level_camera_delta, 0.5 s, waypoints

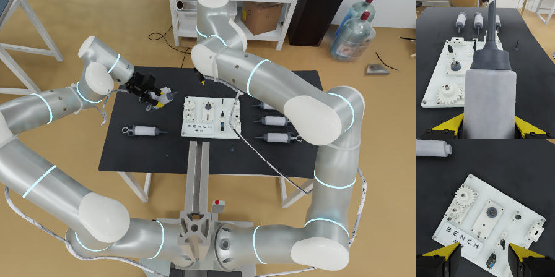R 21 777 739, -1 100 1, 88 0 47, 47. L -195 866 689, 67 74 -8, -10 -1 -99, 43. Camera 1034, 2 87 49, 100 -3 0

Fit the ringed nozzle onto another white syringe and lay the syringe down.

R505604528499500499501 L414595523505492559485
